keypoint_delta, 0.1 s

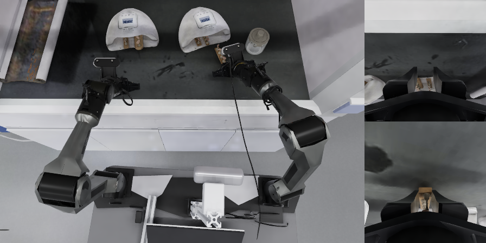R 174 828 508, -22 76 62, -95 -2 -32, 18. L -226 757 389, 0 85 53, -100 0 0, 29. Camera 852, 0 95 31, 100 0 0

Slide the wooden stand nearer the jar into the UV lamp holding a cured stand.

R499490504485491505512492514 L500500500504500500495500500
